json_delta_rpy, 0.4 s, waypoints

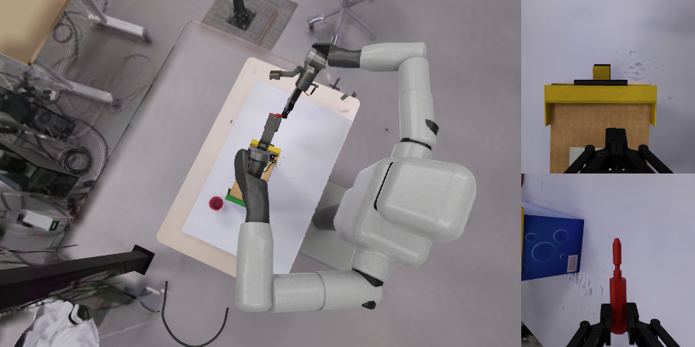R 417 -280 114, 15 69 -70, 22 -72 -66, 13. L 402 -59 266, 2 -40 -91, -100 -6 0, 0. Camera 313 192 1240, 8 -17 -98, -91 -42 0

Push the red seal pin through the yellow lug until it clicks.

{"right": {"position": {"x": -56.6, "y": 71.8, "z": 40.0}, "rotation": {"roll": 27.6, "pitch": 6.9, "yaw": -2.8}, "grip": 0.00}, "left": {"position": {"x": 0.3, "y": -0.1, "z": 0.6}, "rotation": {"roll": 0.0, "pitch": 0.0, "yaw": -0.1}}}
